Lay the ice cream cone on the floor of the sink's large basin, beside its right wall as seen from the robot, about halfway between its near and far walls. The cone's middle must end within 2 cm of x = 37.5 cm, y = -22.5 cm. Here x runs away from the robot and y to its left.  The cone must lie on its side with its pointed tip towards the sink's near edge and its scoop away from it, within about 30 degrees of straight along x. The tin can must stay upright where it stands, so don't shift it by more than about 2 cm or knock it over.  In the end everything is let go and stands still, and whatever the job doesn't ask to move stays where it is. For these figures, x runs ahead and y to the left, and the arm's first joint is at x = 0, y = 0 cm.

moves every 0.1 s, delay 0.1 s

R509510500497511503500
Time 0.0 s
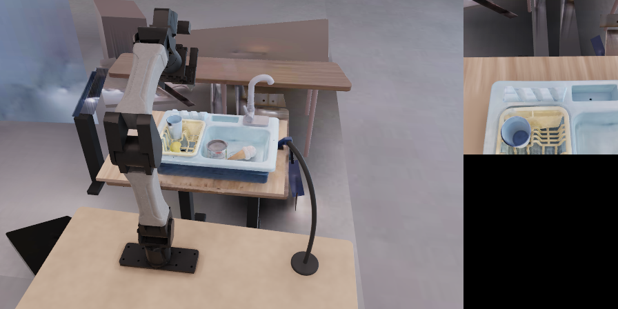C539 R463650498508569572599501488074

R519520501494521506500
R531535502489536510490
R540549502484546514490
R543561501481552516492
R542563497480555517500
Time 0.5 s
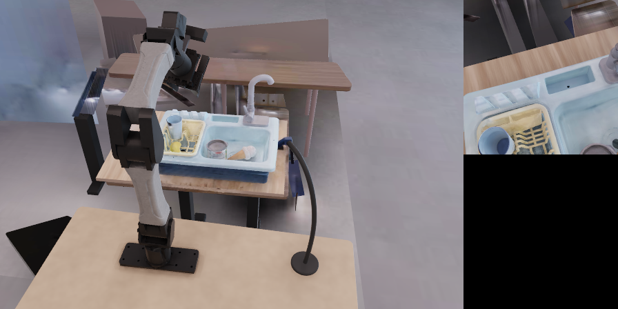C539 R471657500523574563590508458061

R540559494481556517491
R538555493482557516500
R531546493484550513494
R524539491486542511500
R512525489490528507500
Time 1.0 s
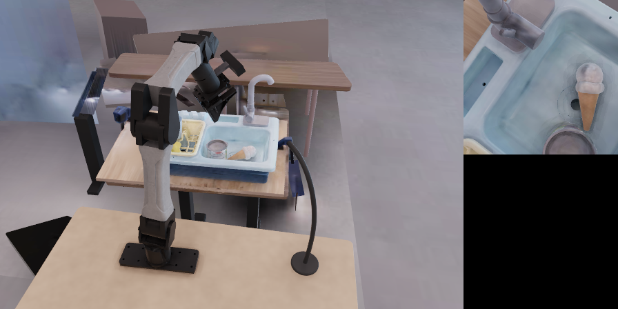C539 R487677502535590525544508411049

R505513489493517504500
R500506490495509502500
R500505493496505501500
R501506493495503500500
R501506493495503500500
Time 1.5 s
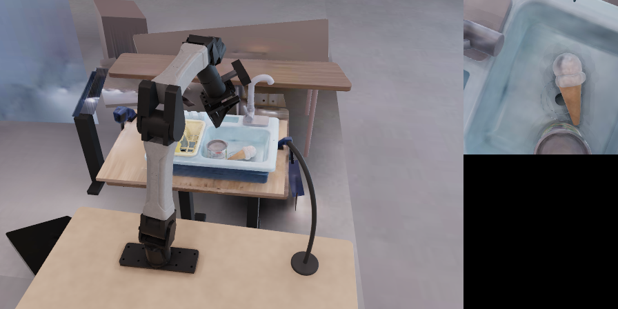C539 R488680501534593516528506404048

R501506494495502500500
R501506497497501500500
R501504499
hold
hold
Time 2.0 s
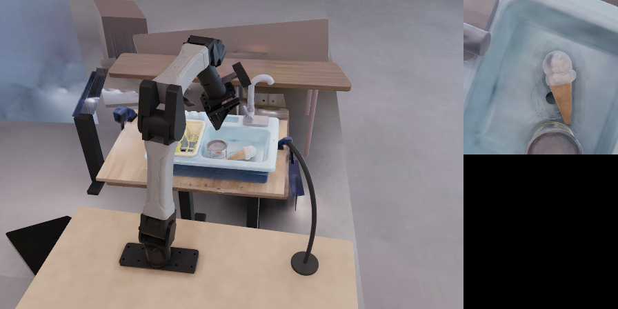C539 R489682499535593512526503403048

hold
R508505500500498501500
R516510499499497501500
R524515500499494501500
R526520501500491502500
R524524504500487503500
R523524505501485503500
R521526507502485503500
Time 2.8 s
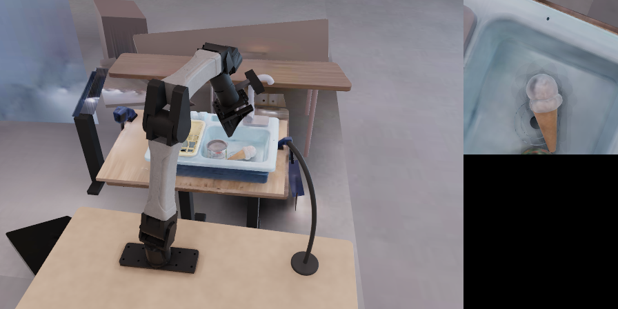C539 R499687497533594510529500404048

R519527508503485503500
R515530508503486502500
R513531509503487502500
R509533509503490501500
R508533509503493500500
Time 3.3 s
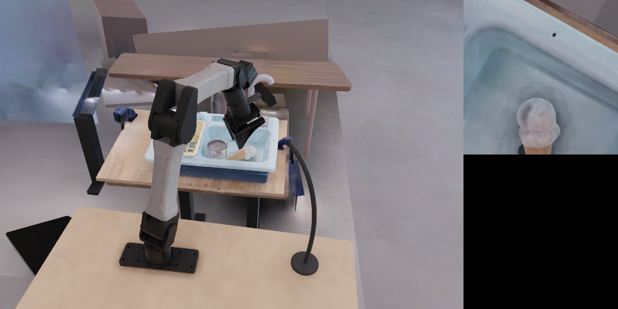C539 R505698496529595513540500408048

R505532508504495500500
R503530509504496500500
R502526509504496500500
R502522509504496500500
R502515509504497500500
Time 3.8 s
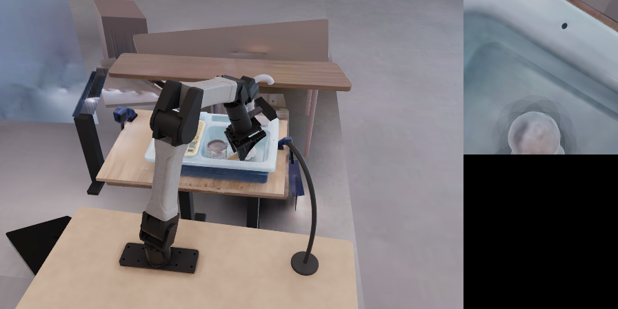C539 R506710496528595513542500409048

R501508508504497500500
R501504507504497500500
R500503505503497500500
R499503503502497500500
R499502503502497501500
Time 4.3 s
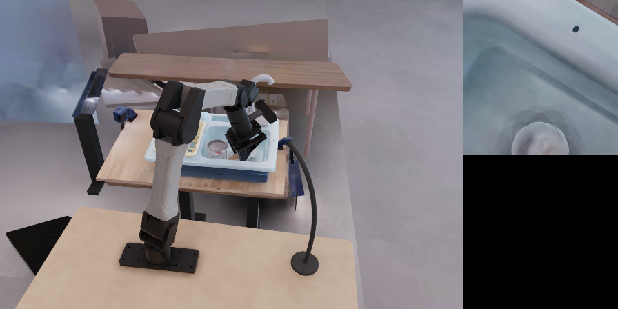C539 R507713497528595515543502410048

R499501502
R499499502
hold
hold
hold
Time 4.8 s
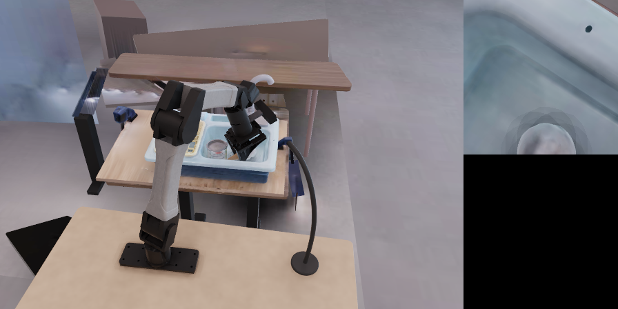C539 R506713498527595517545504411048

hold
R500499500500501500460
R500499500500501500460
R499499501501501500466
R499499502501500500477
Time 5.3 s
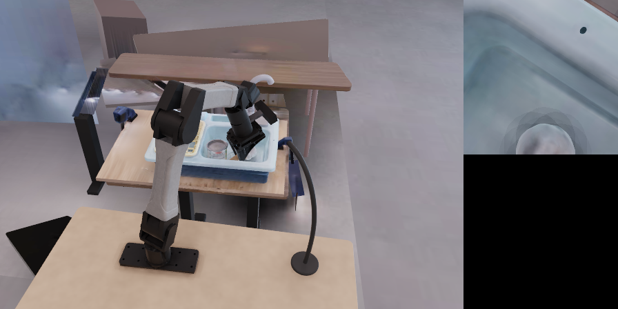C539 R507713497527595517545503411024

R499499501500500500477
R499499501500501500477
R502491501500497499490
R505483500499493498490
R512476499497477495490
R519472499494463492490
R525479496492452489490
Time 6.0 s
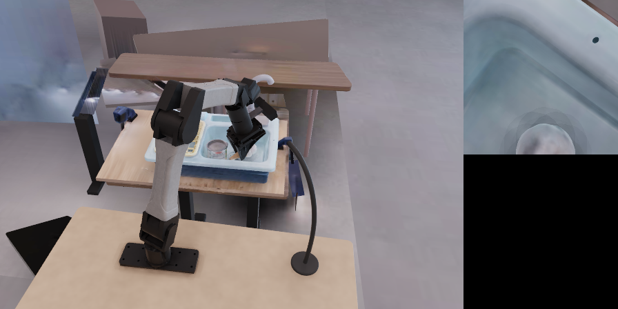C539 R508710498527594519554502416024

R528490492490447488490
R527507490488448489490
R527516493489449489490
R522521497492463492490
R515526497494476496490
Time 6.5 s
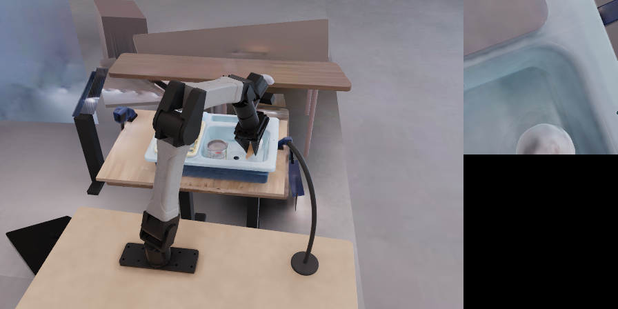C539 R517707496525593527590488458024

R510520499496487498490
R507513500498493499490
R506507501498496499490
R505506500498497499490
R504506499498498499490
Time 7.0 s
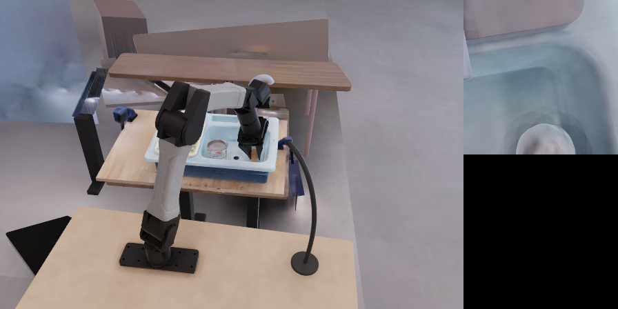C539 R519712496523593528595485471024

R504506499
R503506499
R502505498
R501502499
R501502499
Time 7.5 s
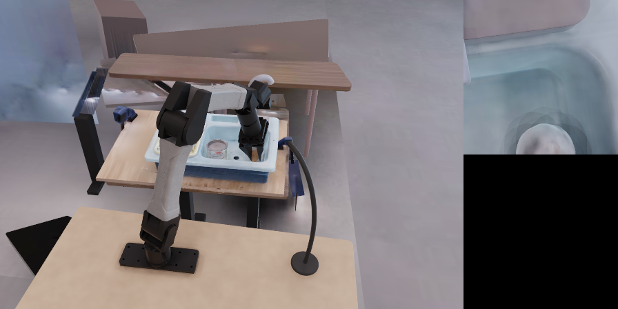C539 R519713496523593528595484473024

R501502499
R501502499
R501502499
R501502499
R501502499
R501502499
R501502499
R501502499
R501501499499500500514
R501501499499500500512
R500497497499500500512
R494494497
R489478493
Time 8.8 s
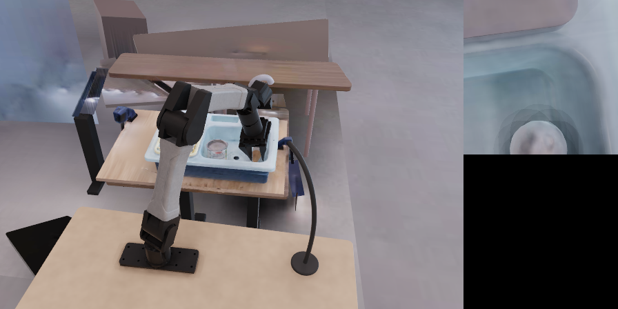C539 R521712496525593528595483473036

R485463488
R479441481500500501514
R477419479502500500514
R479416482504500498519
R481424484505500498511
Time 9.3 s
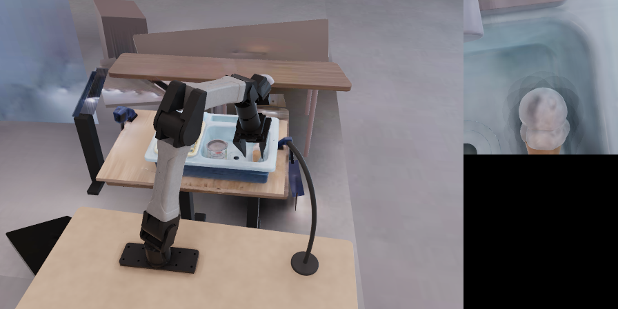C539 R518702491522594524595484474054

R483452485502500500506
R484475486
R486486490
R489486493
R491485496
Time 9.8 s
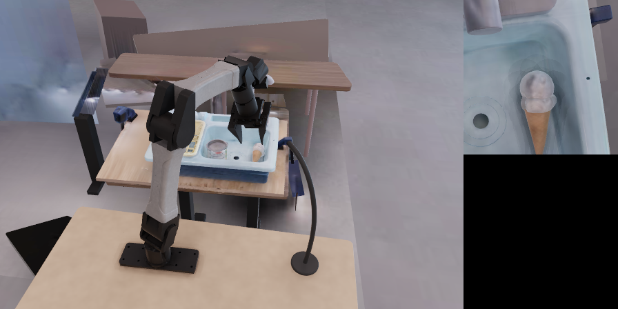C539 R515690488523594525595484474062

R493485498
R495485501504500498500
R496487502504500498500
R498492503
R500499503
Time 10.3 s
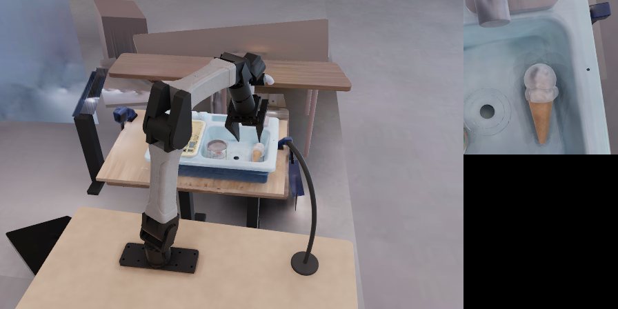C539 R513686487524593527595484473062

R501503501
R501505501
R501504501
R501504501
R501504501
R501504501
R501504501
R501504501
R501504501
R501504501
R500502500
